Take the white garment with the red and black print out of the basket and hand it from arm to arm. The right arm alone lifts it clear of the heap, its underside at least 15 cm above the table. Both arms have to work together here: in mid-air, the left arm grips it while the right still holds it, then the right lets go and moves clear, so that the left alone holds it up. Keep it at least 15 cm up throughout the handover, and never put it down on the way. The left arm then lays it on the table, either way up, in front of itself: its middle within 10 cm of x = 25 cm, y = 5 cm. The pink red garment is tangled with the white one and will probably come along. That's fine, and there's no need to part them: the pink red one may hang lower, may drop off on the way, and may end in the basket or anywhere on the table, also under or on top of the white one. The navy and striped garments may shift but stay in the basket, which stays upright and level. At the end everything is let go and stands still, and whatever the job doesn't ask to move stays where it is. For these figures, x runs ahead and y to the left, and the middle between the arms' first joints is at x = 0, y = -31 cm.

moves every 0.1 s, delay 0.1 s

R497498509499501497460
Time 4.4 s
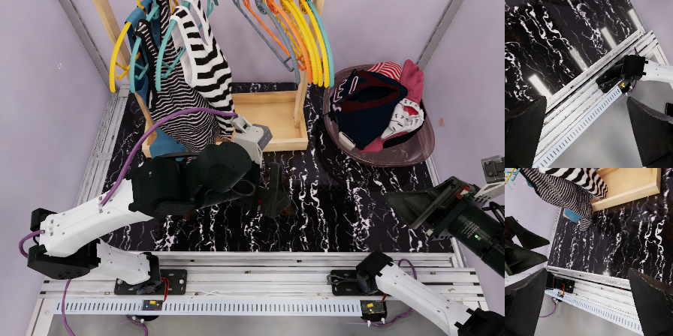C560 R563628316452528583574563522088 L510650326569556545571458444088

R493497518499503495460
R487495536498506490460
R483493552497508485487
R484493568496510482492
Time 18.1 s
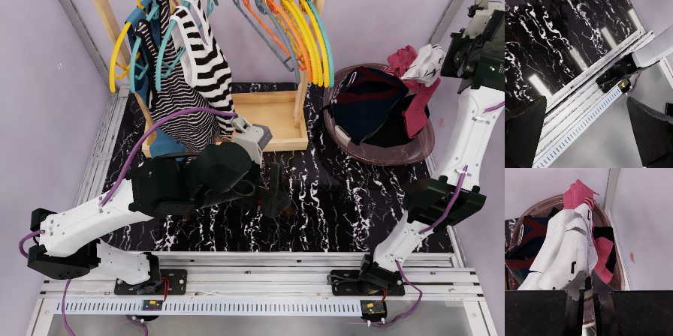C560 R618637414516546588598499482010 L510650326569556545571458444088

R491469492509497499492
R491469492509497499492
R492469492509497499492
R492469492509497499492
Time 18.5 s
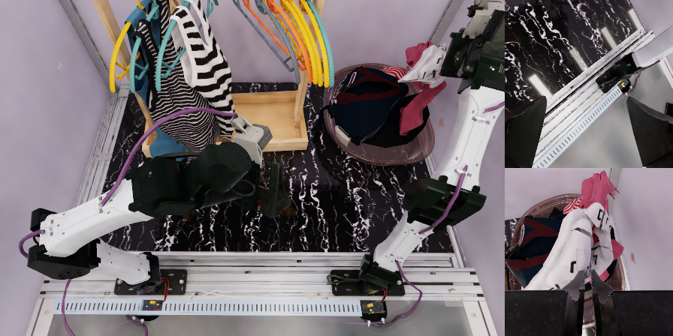C560 R618637414516545588598499482010 L510650326569556545571458444088

R492469492509497499492
R492469492509497499492
R500500500500500500492
hold
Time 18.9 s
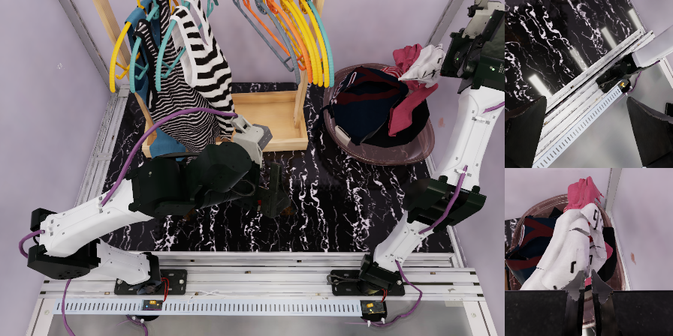C560 R618637415516545588598500483010 L510650326569556545571458444088

hold
hold
hold
hold
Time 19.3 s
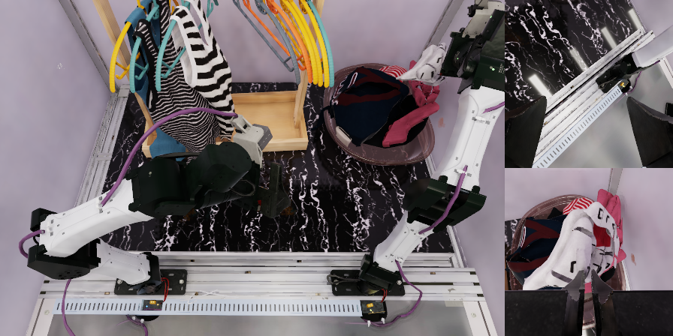C560 R618637415516545588599500483010 L510650326569556545571458444088

hold
hold
hold
hold
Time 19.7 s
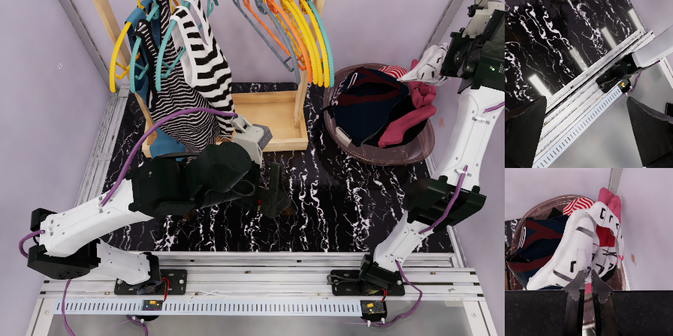C560 R618637415516545588599500483010 L510650326569556545571458444088

hold
hold
hold
hold
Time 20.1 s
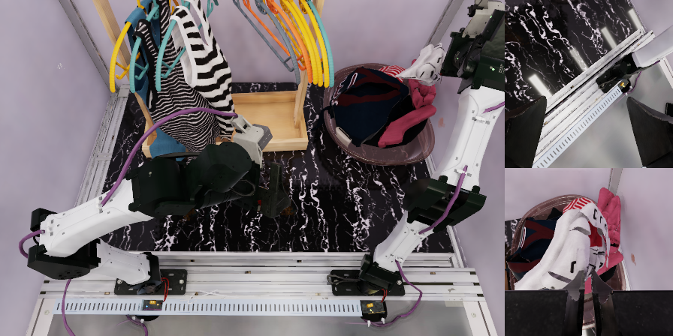C560 R618637415516545588599500483010 L510650326569556545571458444088

hold
hold
hold
hold
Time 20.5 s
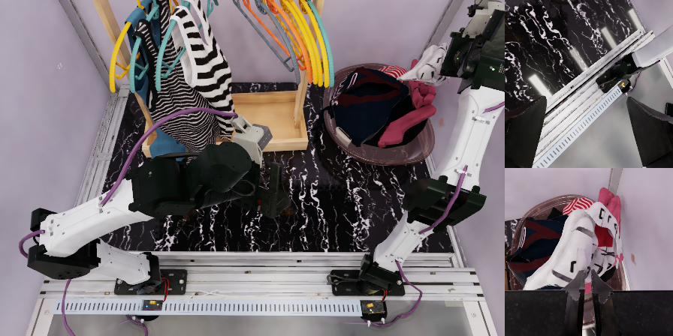C560 R618637415516545588599500483009 L510650326569556545571458444088

hold
hold
hold
hold
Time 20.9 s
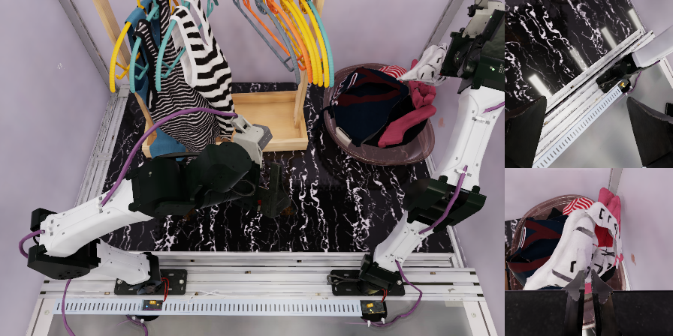C560 R618637415516545588599500483009 L510650326569556545571458444088

hold
hold
hold
hold
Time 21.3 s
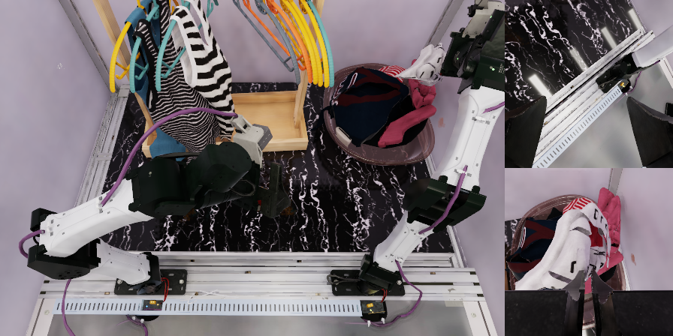C560 R618637415516545588599500483009 L510650326569556545571458444088

hold
hold
hold
hold
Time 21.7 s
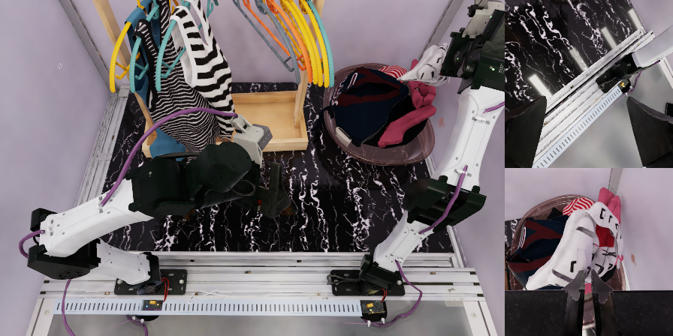C560 R618637415516545588599500483009 L510650326569556545571458444088

hold
hold
hold
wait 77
R499495498501500500492 L502499501501501499481
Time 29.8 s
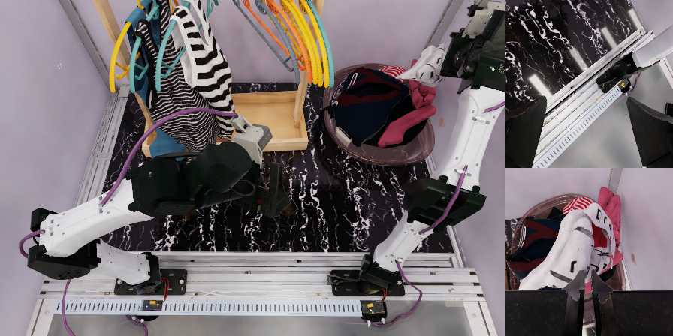C560 R618637414515545588599500483009 L510650326569556545571458444088

R499491496503500500492 L503498503502502499481
R498482492505500500492 L506497505505503498486
R497474489507500500492 L509495508507505497500
R495464484510499499492 L512494511510506496500
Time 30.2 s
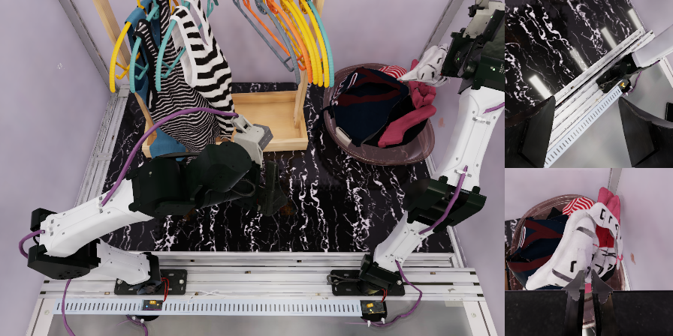C560 R618636414516545588598499482009 L510650326570556545571458443070

R493457482512499500492 L513491513512507494500
R489453475513498501492 L514488513513508493500
R486450469513498502492 L514485513514508493500
R482455460511498504492 L513481513515508492500
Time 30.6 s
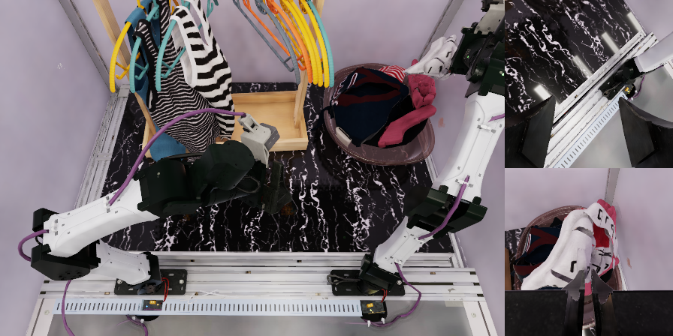C560 R618626409517537591598500482009 L513651330573551546567462436070

R479461453508497506492 L512480512515508492500
R474472448504496508492 L511481512515508492500
R472482445500496509492 L510480513515508492500
R466494447496495511492 L510480513516507492500
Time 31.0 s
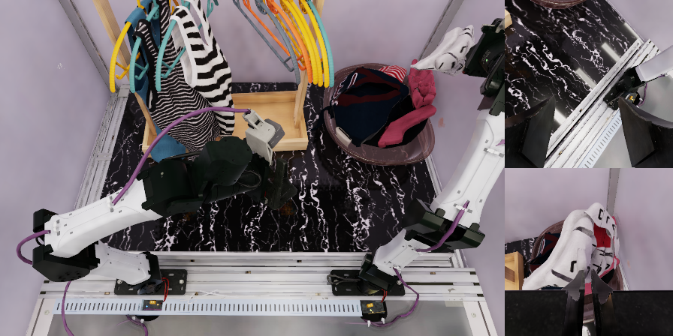C560 R614613394516528595598504482009 L517649333577543547562467428070

R462503449493495512492 L509479512516507492500
R456512454491494513492 L508479511516507492500
R452519458489494514492 L507478511517506492500
R447525464488494514492 L506478512517506492500
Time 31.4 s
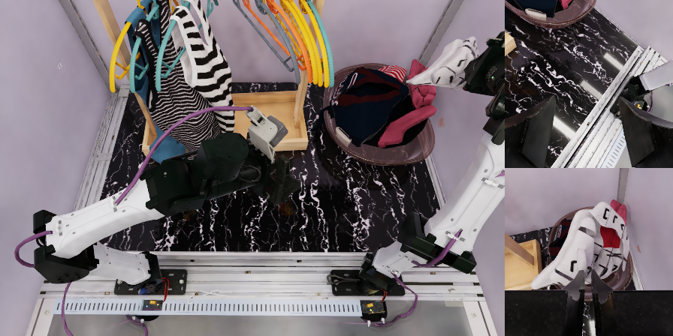C560 R604609378512530595598510484009 L519647337581534547556474422070

R443530470488494513492 L506477511517506492500
R443535478487495513492 L506477511517505493500
R448537482486498511492 L505477511517505493500
R452536487486500510492 L504477510517505493500
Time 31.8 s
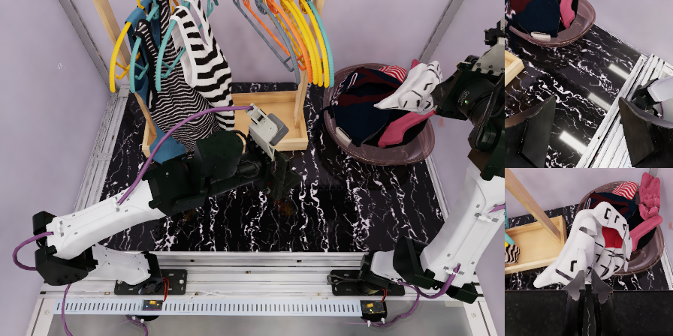C560 R584614367499537593598518494009 L521644340584525548552482417070

R454536491486502509492 L503478510517504493500
R462534494487504508492 L502478509517504493500
R468531496488506507492 L501478507516504493500
R479525498491508505492 L500479506514503494500
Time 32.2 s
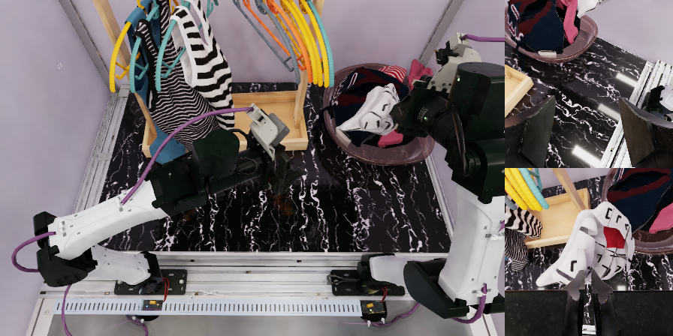C560 R566622361488546588597525500009 L522642343586517548550491414070

R483522499492508504492 L499480505512503494500
R490518501494508502492 L499482503509502495500
R494514502495507501492 L499485502507502495500
R498512504495506500492 L499487501506502496500
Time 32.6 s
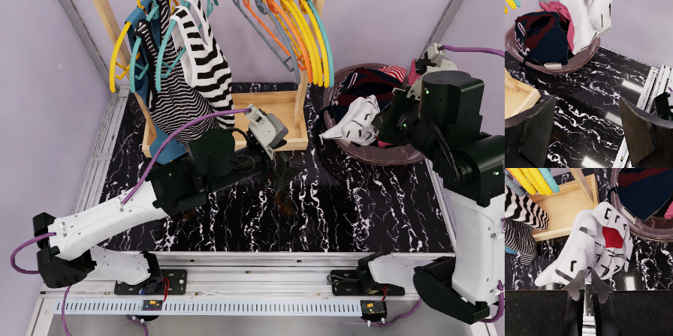C560 R559626359487549586596529498009 L522639345587511548548497412070

R500511504496505500492 L499489501505502497500
R501511505496504499492 L498491501504501497500
R500511505496502498492 L498491501503501497500
R499510505496502498492 L498491500503501497500
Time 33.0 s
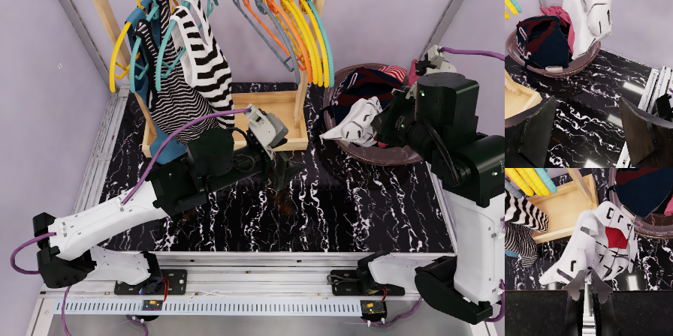C560 R559626359489549586595531494009 L522638345588509547547499412070

R499510505496501498492 L498491500503501497500
R499510505496502498492 L498491500503501497500
R499510505496501498492 L498491500503501497500
R499510505496501498492 L498491500503501497500
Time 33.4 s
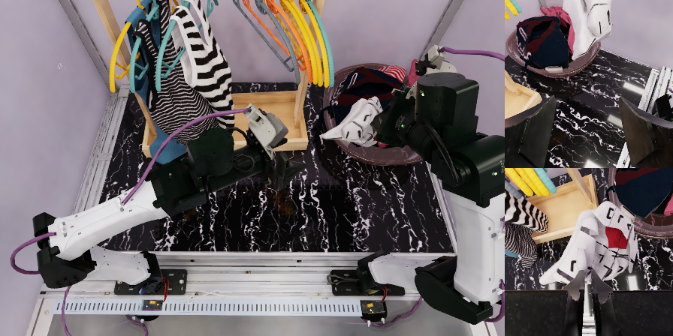C560 R559626359489549586595531494009 L522638345588509547547499412070

R499510505496501498492 L498491500503501497500
R498510504496501498492 L498492500503501497500
R498510505496501498492 L498494500
R499510505496501498492 L500497500
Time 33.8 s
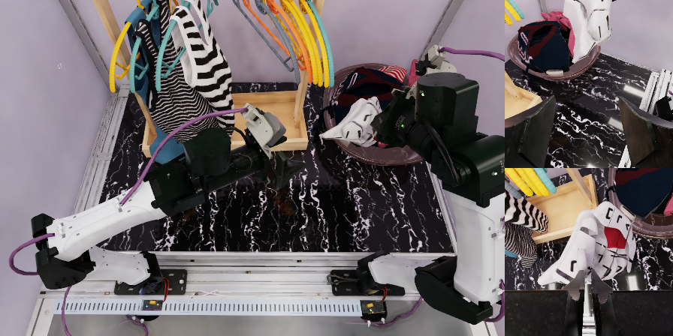C560 R560626359489549586595531494009 L522636345588506547547500412070

R499509504496501498492
R498509504496501498492
R498509505496501498492 L501502501
R498509505496501498492 L501503501
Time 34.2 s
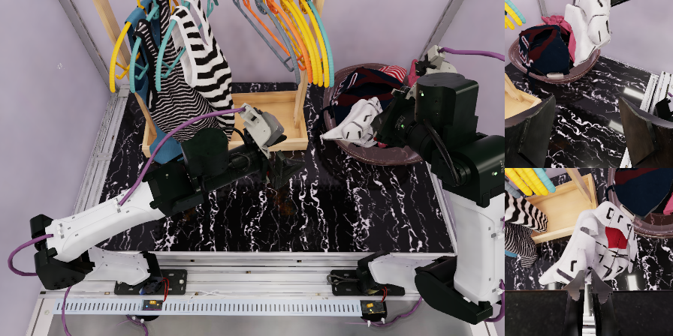C560 R560626359490550586595530494009 L522635345588505547547500412070

R498508505497501499492 L501503501
R499507504497501499492 L501503500
R498507504497501499492 L501502500
R499507504497501499492 L501502500
R499507504497501499492
R499507504497501499492
R499507504497501499492
R499507504497501499492
R499507504497501499492
R499506503
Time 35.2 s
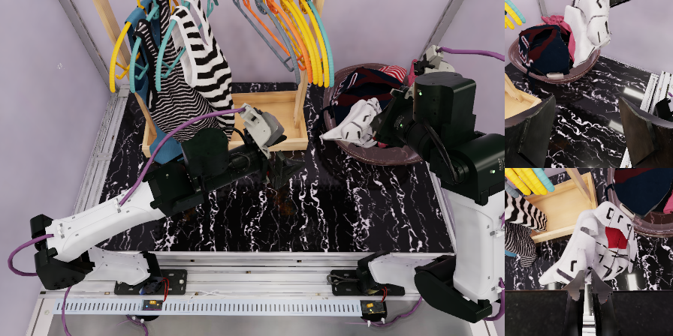C560 R559627359490551586595530493009 L522636345588505546547500411070

R499505502
R500503500
hold
hold
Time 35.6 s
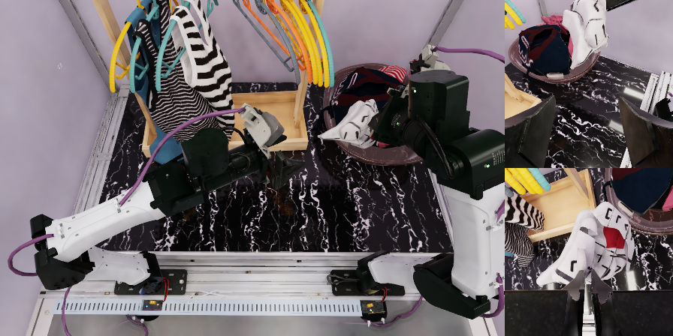C560 R559629360491553584595530492009 L522636345588505546547500411070

hold
hold
hold
hold
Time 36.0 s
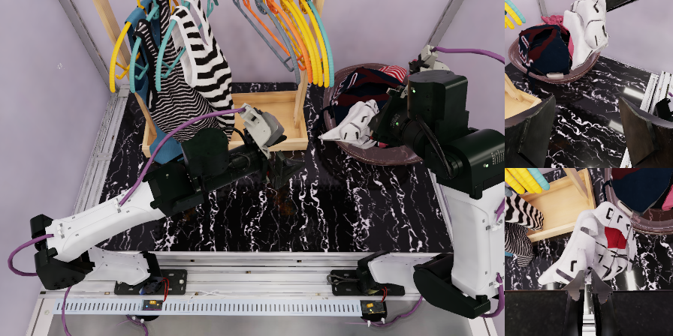C560 R559629360491553584595529491009 L522636345588505546547500411070

hold
R500498499
R501498499
hold
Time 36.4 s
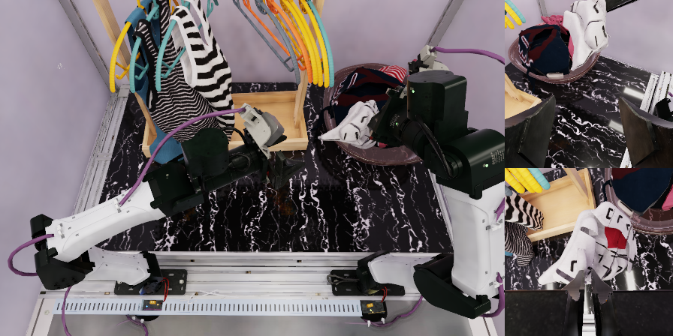C560 R559629360491553584595529492009 L522636345588505546547500411070

hold
hold
hold
hold
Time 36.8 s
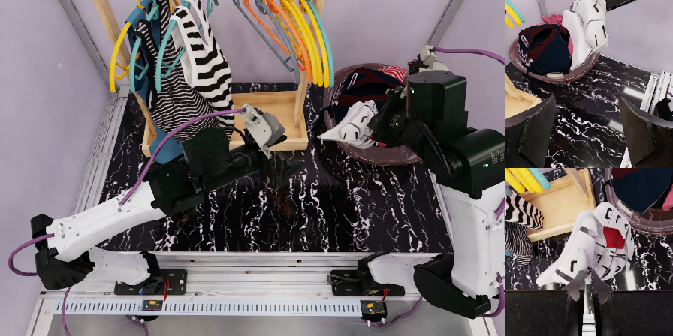C560 R559629360491553584595529492009 L522636345588505546547500411070

hold
hold
hold
hold
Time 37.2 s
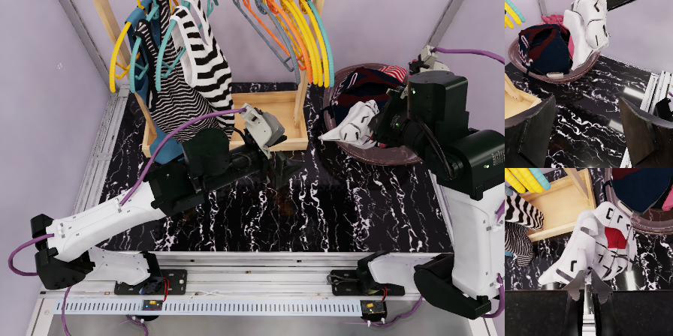C560 R559629360491553584595529492009 L522636345588505546547500411070

hold
hold
hold
hold
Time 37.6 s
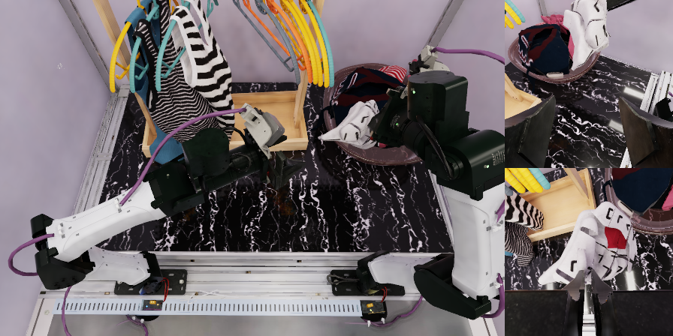C560 R559629360491553584595529492009 L522636345588505546547500411070

hold
hold
hold
hold
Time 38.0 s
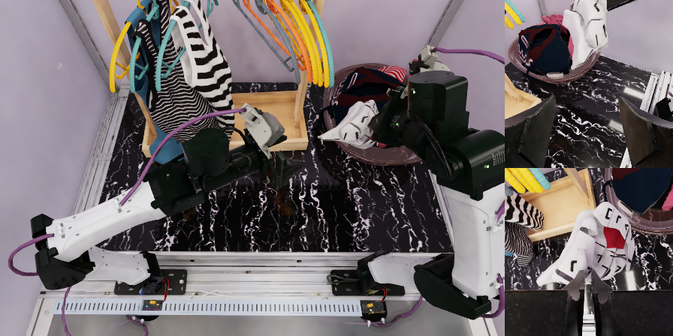C560 R559629360491553585595529492009 L522636345588505546547500411070

hold
hold
hold
hold
